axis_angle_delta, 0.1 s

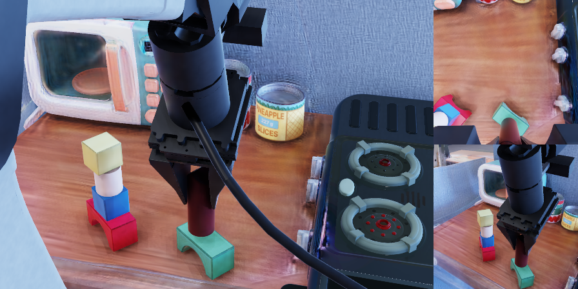R 257 -42 89, 39 0 -92, -1 -100 0, 25. Camera -250 -185 499, 81 20 -55, 24 -97 0

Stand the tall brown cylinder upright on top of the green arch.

position: 0.2 -0.3 -0.6; rotation: -0.01 -0.99 0.11 0.8; gripper: 1.8
